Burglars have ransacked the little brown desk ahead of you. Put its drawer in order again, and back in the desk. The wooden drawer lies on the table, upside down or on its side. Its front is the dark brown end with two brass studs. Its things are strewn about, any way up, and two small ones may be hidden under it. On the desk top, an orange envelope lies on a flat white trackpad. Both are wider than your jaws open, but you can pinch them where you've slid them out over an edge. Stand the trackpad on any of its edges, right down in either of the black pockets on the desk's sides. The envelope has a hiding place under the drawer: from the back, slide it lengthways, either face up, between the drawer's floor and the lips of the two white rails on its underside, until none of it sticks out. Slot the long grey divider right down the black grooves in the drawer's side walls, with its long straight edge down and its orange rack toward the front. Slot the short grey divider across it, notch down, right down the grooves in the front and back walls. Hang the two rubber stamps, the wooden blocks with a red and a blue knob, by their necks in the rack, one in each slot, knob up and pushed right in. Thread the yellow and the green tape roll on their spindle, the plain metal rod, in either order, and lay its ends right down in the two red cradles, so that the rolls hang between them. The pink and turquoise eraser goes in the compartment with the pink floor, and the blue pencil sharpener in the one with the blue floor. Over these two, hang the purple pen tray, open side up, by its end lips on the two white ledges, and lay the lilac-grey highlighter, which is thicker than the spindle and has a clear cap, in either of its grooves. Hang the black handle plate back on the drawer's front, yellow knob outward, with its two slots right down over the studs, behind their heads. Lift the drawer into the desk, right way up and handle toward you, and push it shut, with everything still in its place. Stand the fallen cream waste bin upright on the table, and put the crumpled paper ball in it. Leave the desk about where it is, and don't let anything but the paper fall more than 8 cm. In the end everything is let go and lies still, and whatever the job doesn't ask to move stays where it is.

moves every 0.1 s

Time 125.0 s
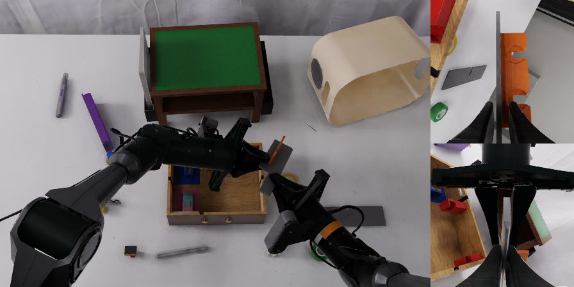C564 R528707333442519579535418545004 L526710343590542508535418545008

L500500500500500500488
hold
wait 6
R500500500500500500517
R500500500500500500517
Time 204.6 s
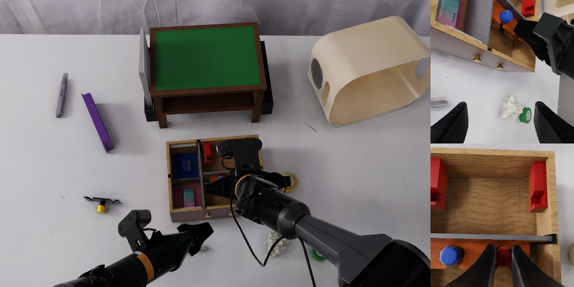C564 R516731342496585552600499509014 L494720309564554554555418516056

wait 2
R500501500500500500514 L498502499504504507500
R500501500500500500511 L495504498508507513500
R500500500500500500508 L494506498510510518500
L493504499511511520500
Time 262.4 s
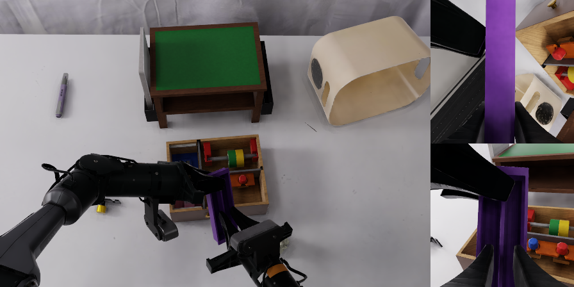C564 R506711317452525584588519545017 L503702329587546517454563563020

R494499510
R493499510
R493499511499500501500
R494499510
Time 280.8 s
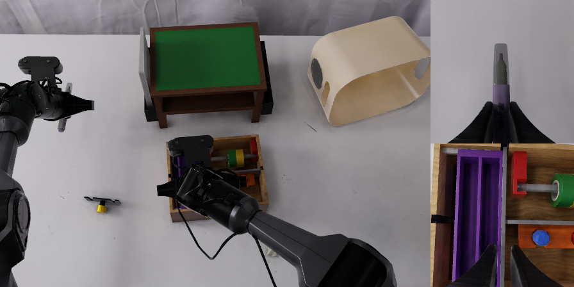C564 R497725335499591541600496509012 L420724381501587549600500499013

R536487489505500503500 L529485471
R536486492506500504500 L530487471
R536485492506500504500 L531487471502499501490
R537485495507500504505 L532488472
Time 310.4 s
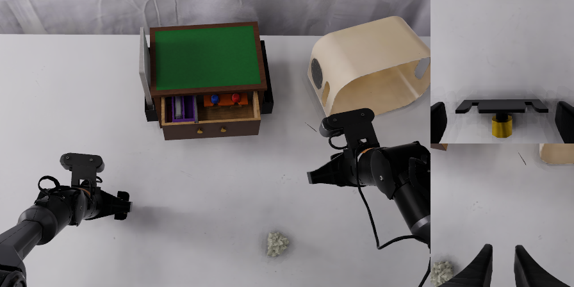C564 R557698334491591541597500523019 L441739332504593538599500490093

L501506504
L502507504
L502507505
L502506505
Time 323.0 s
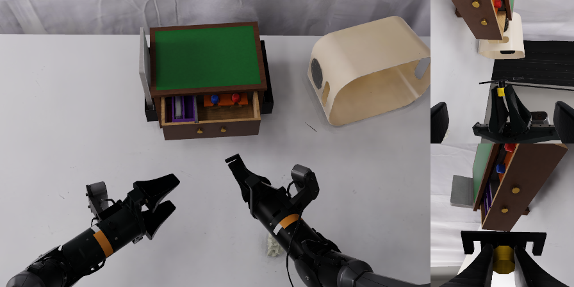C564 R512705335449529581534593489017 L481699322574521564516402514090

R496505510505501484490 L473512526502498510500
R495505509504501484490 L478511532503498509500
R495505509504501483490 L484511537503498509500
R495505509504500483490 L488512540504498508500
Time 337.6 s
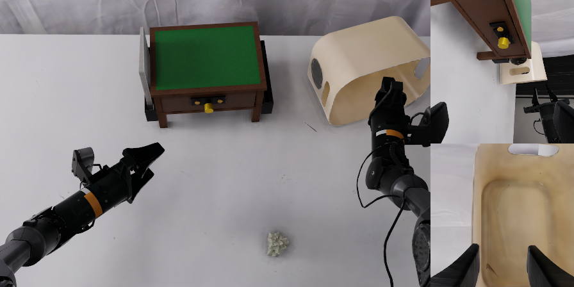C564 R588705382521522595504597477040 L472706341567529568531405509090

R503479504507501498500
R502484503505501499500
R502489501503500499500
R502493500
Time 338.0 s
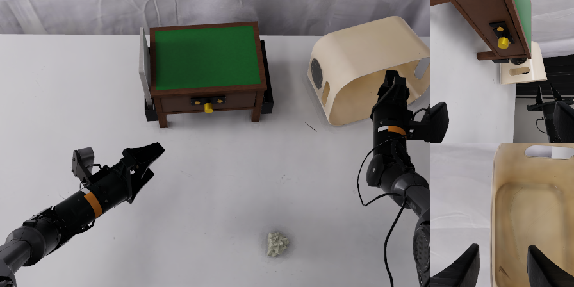C564 R589701383522517596504598481040 L472706341567529568531405509090

R501497500
hold
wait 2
R501501509
R503501518
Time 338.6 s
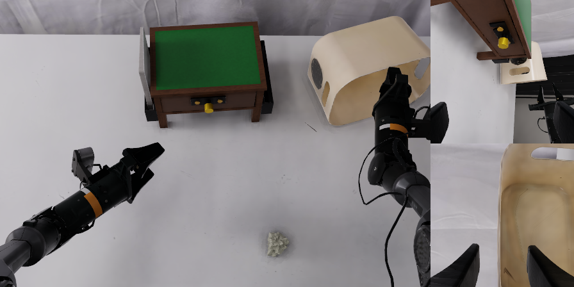C564 R589699385522515596505599484040 L472706341567529568531405509090

R503503515
R504509515
R504512515
R504511515498500500500
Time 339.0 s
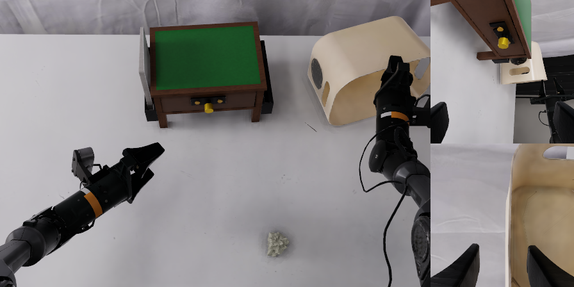C564 R591698390522514597505599485040 L472706341567529568531405509090

R502511510
R501511508
R502510508
R502509509
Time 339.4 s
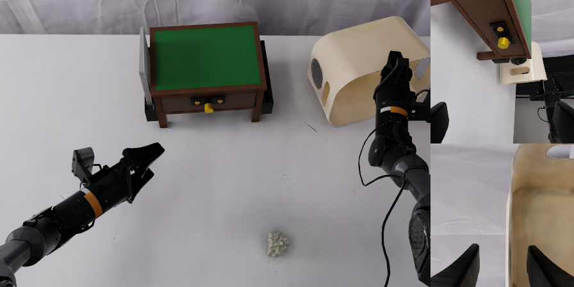C564 R591699393522513597505599486040 L472706341567529568531405509090

R502510509497500500500
R502510509497500500500
R502510508497500500500
R502510505497500500500
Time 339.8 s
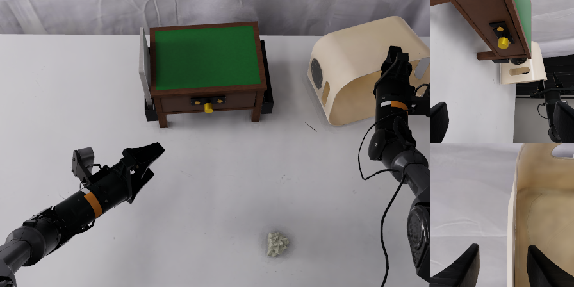C564 R592699396522513597505599486040 L472706341567529568531405509090

R501511502497500500500
R501511501497500500500
R501510501
R501510501
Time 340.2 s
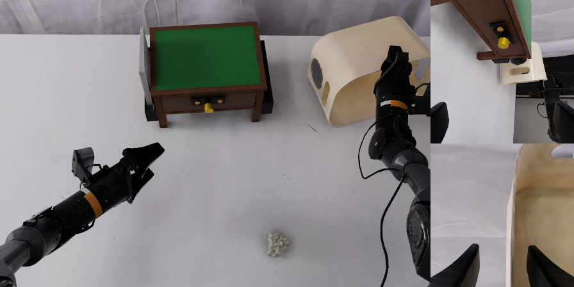C564 R592699397522513597505599485040 L472706341567529568531405509090

R500509500
R500508500
R500505500
R500503500499500501460
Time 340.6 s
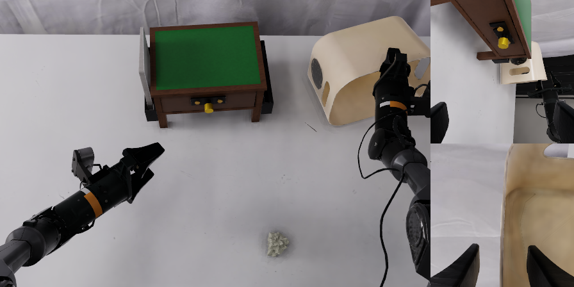C564 R592701397522515596506598483033 L472706341567529568531405509090

R500501500500500501460
R500500500500500500475
R500500500500500500495
R500502499
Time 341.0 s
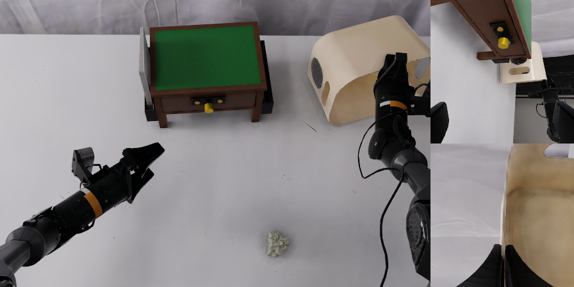C564 R592701397522515596506598483003 L472706341567529568531405509090

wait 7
R500493499
R501484499
R501475499
R501466499
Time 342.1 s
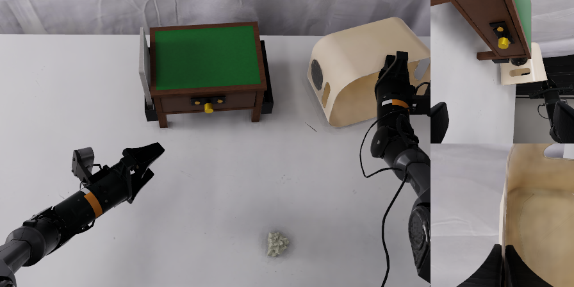C564 R592701396521519596506598480003 L472706341567529568531405509090

R499448496505499498498
R497430494508497496498
R494420488507494492498
R490417483505491487498
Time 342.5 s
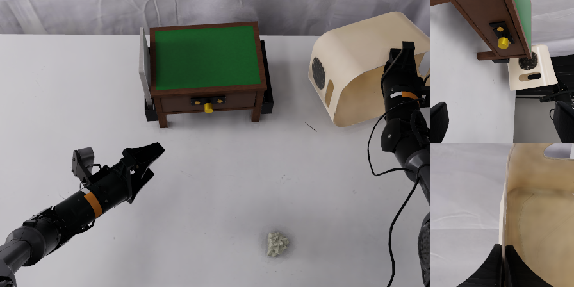C564 R590689393516523596509596475003 L472706341567529568531405509090

R487428480500489483498
R486441480497489482498
R486455480495489481498
R486463481494490481498
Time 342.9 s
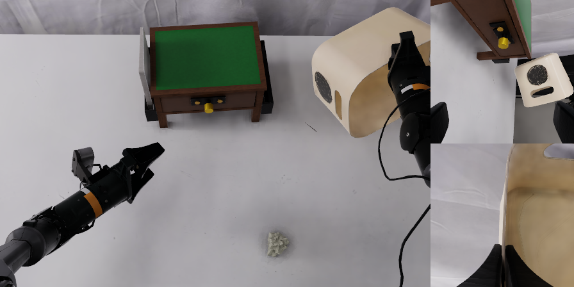C564 R586679385508532594530590467003 L472706341567529568531405509090

R487468482493491481498
R486470482493491482498
R485474483493491482498
R484477484493491482498
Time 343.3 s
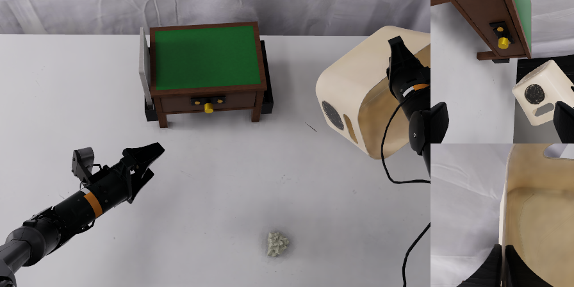C564 R583679378506547588548576456003 L472706341567529568531405509090

R484481485492491482498
R485484485492491482498
R486488486492491482498
R486492486491491482498
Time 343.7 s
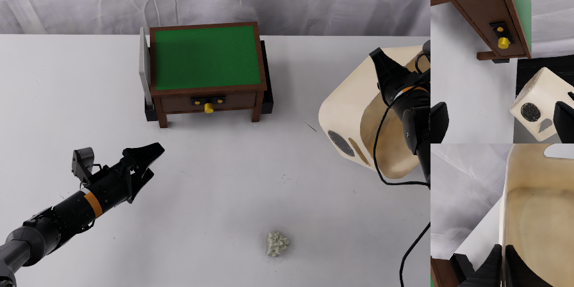C564 R580682372509561578564557449003 L472706341567529568531405509090

R486495487490491482498
R487497488490491482498
R488501489490491483498
R488506490489491483498
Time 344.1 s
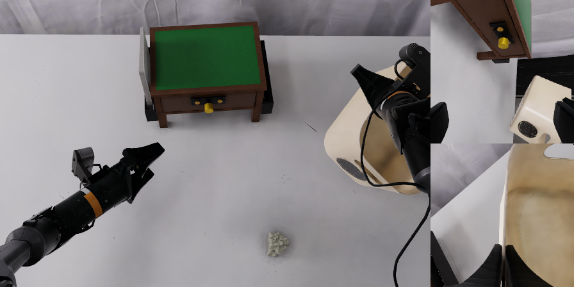C564 R577687366514572567577535446003 L472706341567529568531405509090

R489512492487492484498
R490516492487492484498
R491519493486492484498
R492519495487492485498
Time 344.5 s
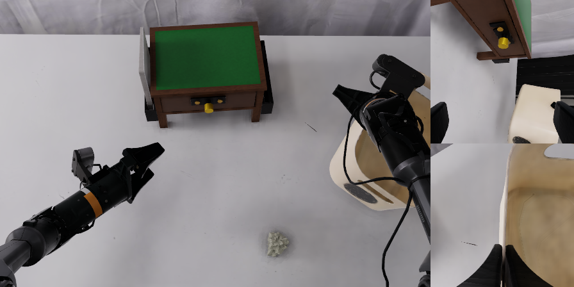C564 R574697361523582553584511447003 L472706341567529568531405509090

R493512498491494489498
R495508501495495492498
R496505503497495494498
R496504504498496495498
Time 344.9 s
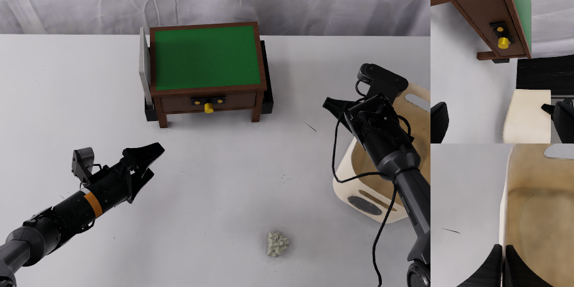C564 R574704359528585545586499449003 L472706341567529568531405509090

R496504503498496495498
R496502503498496496498
R497500503499496496498
R497499503499497496498
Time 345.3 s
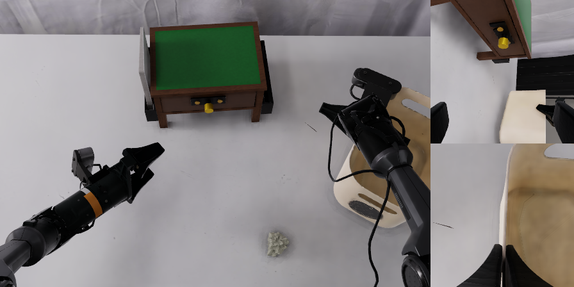C564 R574707359529586541586495450003 L472706341567529568531405509090

R497499504499497496498
R496500504499497497498
R496497504500497498498
R496493505501497498498
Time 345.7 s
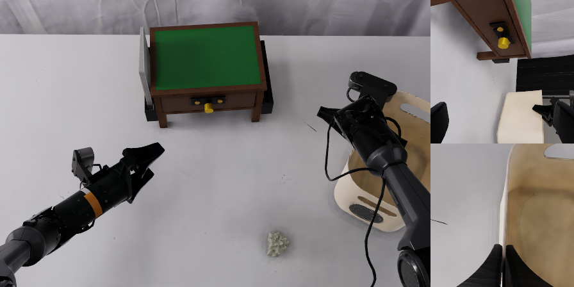C564 R574710358531587538586491450003 L472706341567529568531405509090

R496490505502497498498
R496490505503497498498
R496490505503496498498
R497490505503497498498
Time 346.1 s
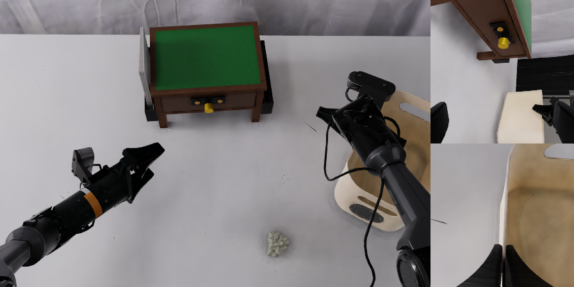C564 R573710358532587538587490451003 L472706341567529568531405509090

R497491504502497499498
R498492504
R499494502
R500497501
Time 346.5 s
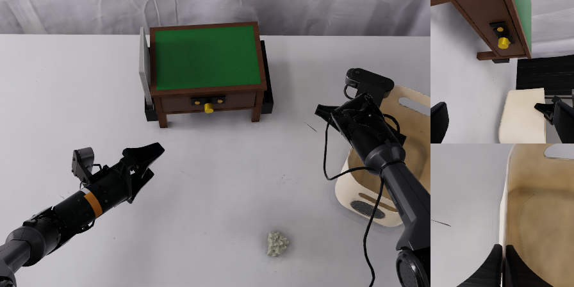C564 R573709359531586540588490453003 L472706341567529568531405509090

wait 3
R499505500
R498511500
R498512500499500500498
R498515499
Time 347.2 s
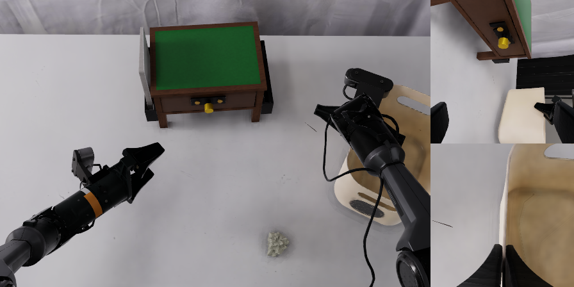C564 R572709360531586541588491453003 L472706341567529568531405509090

R498516498
R499518498
R499518498497500500498
R499518498
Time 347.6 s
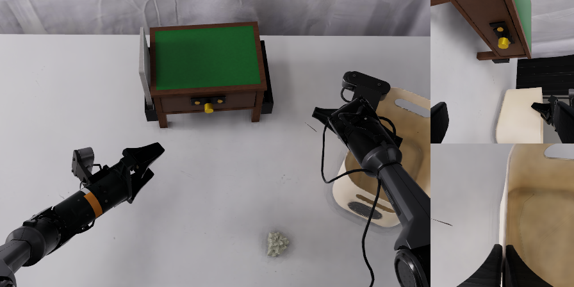C564 R572711360531586541588490453003 L472706341567529568531405509090

R499518498
R500516498
R500513498
R500511498
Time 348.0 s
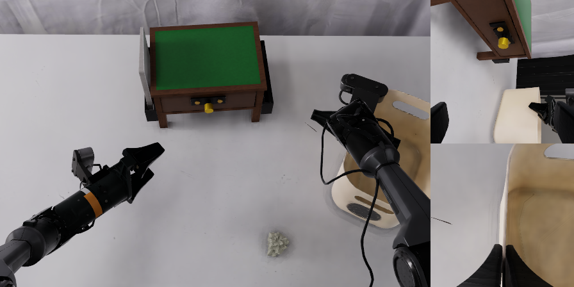C564 R572713360531586540588490454003 L472706341567529568531405509090

R500510498
R500510498
R500510498
R500509498
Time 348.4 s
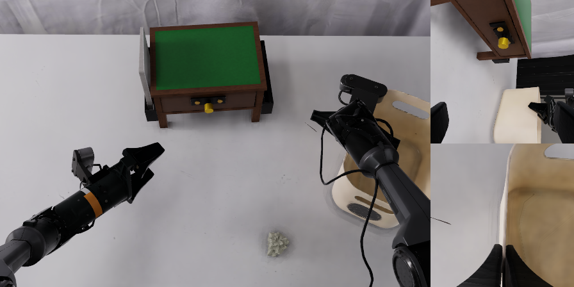C564 R572714360531586540588489454003 L472706341567529568531405509090

R500507498
R500506498
R500506498
R499506498
R499505498
R499504498
R499504499
R499504499
R499504499
R500503499
R500503499
R500503499
R500503499
R500503499499500501520
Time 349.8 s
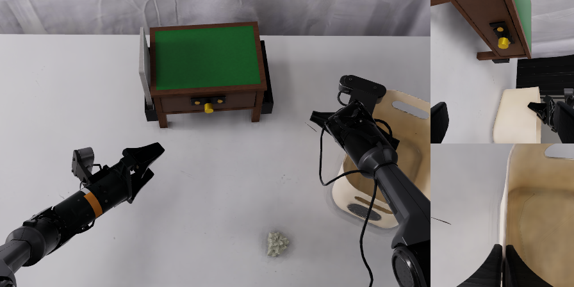C564 R572715360531586540588489455006 L472706341567529568531405509090

R500503499499501501520
R500501499499500500523
R501491502502500500511
R501485502503500499505
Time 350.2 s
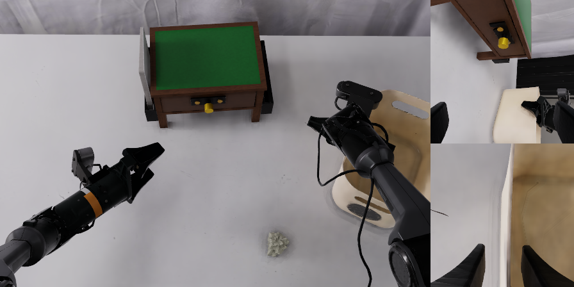C564 R571718358530588537588489454031 L472706341567529568531405509090

R500482501503499499500
R495471494
R491462489
R486455483502500501500
